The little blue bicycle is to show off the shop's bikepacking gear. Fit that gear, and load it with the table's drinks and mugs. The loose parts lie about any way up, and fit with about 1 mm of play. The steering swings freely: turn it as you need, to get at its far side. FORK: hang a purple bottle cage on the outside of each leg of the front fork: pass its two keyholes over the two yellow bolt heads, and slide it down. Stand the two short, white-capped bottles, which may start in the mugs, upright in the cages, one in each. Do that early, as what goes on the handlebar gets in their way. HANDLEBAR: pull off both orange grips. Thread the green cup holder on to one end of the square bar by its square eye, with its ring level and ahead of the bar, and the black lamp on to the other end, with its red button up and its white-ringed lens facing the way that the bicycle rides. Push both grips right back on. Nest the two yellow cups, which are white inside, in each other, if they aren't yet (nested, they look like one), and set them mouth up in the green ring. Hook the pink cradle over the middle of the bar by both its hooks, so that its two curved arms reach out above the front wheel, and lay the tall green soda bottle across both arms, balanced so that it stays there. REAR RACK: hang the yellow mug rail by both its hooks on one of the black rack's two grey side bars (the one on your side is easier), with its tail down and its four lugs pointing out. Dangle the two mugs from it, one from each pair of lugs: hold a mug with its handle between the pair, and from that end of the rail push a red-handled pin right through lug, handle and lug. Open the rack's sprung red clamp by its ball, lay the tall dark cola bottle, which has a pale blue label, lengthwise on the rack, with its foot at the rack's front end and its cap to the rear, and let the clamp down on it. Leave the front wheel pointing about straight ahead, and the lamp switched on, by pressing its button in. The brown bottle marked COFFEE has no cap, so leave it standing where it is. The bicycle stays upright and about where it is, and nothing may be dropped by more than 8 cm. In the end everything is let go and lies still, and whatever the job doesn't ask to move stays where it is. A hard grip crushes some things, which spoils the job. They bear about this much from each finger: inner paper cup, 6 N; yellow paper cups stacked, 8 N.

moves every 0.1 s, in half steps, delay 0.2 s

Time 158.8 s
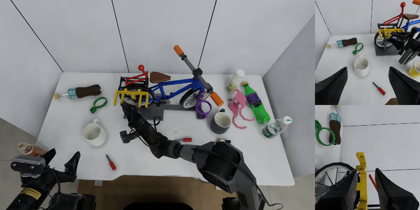C561 R465658339434500575505400505031 L427638288511550586599498489074

R540460484476496514500 L491480558478472475500
R554460485474498516500 L487488559480472475510
R565460486472500517500 L487492559482472475510
R559470489476500512500 L489494548487476480505
R563476490476500512500 L487496547487478482500
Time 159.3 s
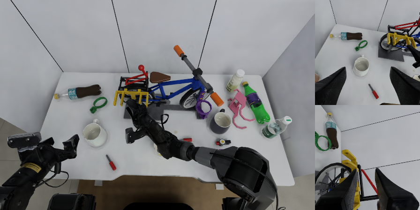C561 R474647335432503574518404521031 L424635299504562578598483509083

R569480491474502512500 L483498547489476483500
R573480490474504512500 L481498548490478485500
R576482492474506512500 L479502550489476483500
R580484492474506512500 L476504552487474484500
R580486492474506512500 L476506554487474484500
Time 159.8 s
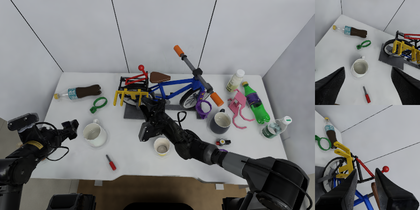C561 R488640332434508575530412536031 L421635309499569572593474526084

R582488491474508512500 L474508557489474483500
R582490491474510512500 L471510557489474483500
R580492492474512512500 L470510555489474483500
R581492489474512512500 L471514557489474483500
R583494487474514512500 L471516561489474481500
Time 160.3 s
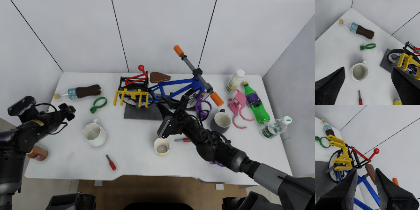C561 R506634330438513577543423548031 L416637320495576565584468544084

R579496488476514512500 L473518559491474481500
R578498484476516512500 L471522561491474481500
R580498479476516512500 L469524562491474481500
R574500480477516510500 L471524559491474483500
R575502476477518510500 L469528560491474481500
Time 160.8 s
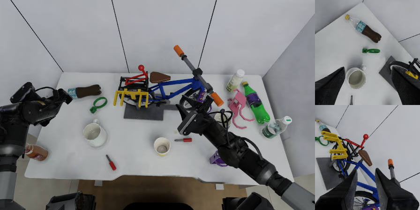C561 R523630327445519581557438553031 L410643333493583556571465561084

R578504469475518510500 L467530562491472481500
R570506471477516510500 L471530557493474481500
R567510463476518512500 L471534557493474481500
R568512457474520512500 L471538557493472479500
R562514458476518512500 L472534553493474481500
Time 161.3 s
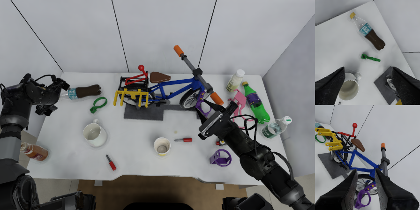C561 R538627321454525585570451552031 L403650345494587548554462575084

R562518454476520512500 L472538551493474481500
R563520450475520510500 L470542551491472479500
R557520451475520510500 L473542545491474481500
R554524445475520510500 L472546543491474479500
R553524439476522514500 L472550543491472479500
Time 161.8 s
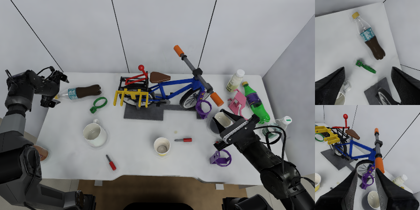C561 R551628311462533587581467548031 L397658358496590543535461585084

R548524446480520511500 L476546538493474479500
R548528444480522511500 L475550536493474479500
R547528440480524515500 L471554537492472477500
R540526445482522515500 L475548532493474479500
R536526448484522517500 L474554530493474481500
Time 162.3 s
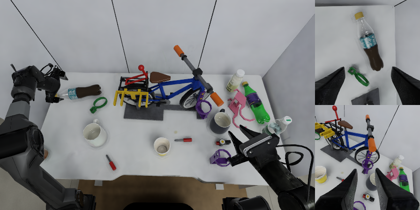C561 R561630298473539588591480537031 L391669368499592539514461591084

R539528449484524515500 L475558532493472481500
R539528453486524512500 L474558530495474481500
R536528460487522510500 L478556528495478483500
R532526469491522509500 L484550525498482486500
R529524475491520507500 L487542522498484488500
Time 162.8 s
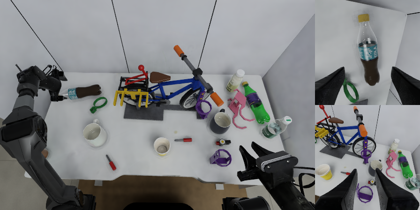C561 R567633289480541589597495524031 L386681374503593536496464593084

R523522480493516505500 L489536518499488492500
R516518487492510501500 L492520513501492494500
R515516490494510501500 L496516511501494496500
R513514492494510499500 L498514510
R513514492494510499500 L498512510
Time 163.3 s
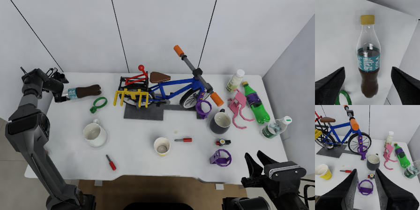C561 R572636284487542590599502514031 L383690378505594535486466593084

R511514492494508499500 L499514508
R507514491494506501500 L501512508
R507516493494506501500 L502512510
R507514493494506501500 L504512510
R505512495494504501500 L503506508
